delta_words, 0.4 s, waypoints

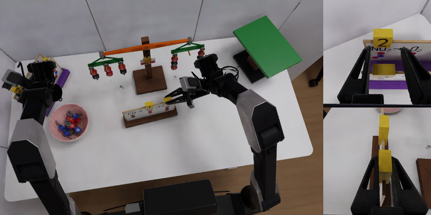R 24 796 297, -92 33 -23, -25 -1 97, 14. L -493 777 328, -82 50 27, 31 1 95, 41. Camera 944, 0 95 32, 100 0 0

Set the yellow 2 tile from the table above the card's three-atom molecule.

R right 2 away 2 tipaway 0 open 18 L left 17 down 9 away 4 tipaway 0 open 1
